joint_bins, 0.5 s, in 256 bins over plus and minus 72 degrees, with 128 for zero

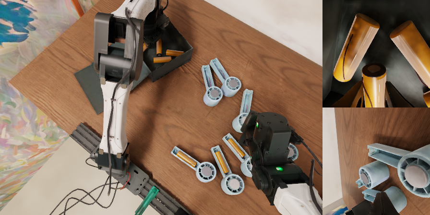R joints 43 96 53 3 16 104, 364 12 114, 73 27 -63, -59 -22 -78, 0. L joints 24 135 114 -66 -7 27, 417 471 40, 0 13 -99, -2 -99 -13, 21. Camera 57 118 704, 26 21 -94, 61 -79 -1

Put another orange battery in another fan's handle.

128 128 128 128 128 128 0 128 128 132 123 128 128 25
